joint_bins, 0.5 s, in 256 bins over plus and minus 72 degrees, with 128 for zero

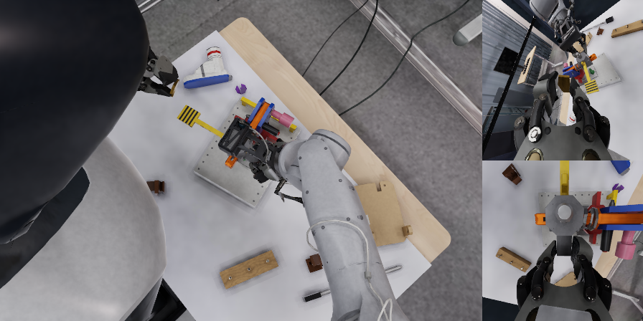R joints -24 -59 -2 -85 -49 -43 35, 342 -11 141, -13 46 -88, 95 30 2, 28. L joints -21 -49 96 -114 41 57 56, 279 181 293, 44 -86 -25, -69 -15 -71, 21. Camera 142 -192 1115, 17 20 -96, 76 -65 0

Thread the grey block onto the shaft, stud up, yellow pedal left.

128 128 128 128 128 128 128 0 186 128 62 149 229 128 54 0
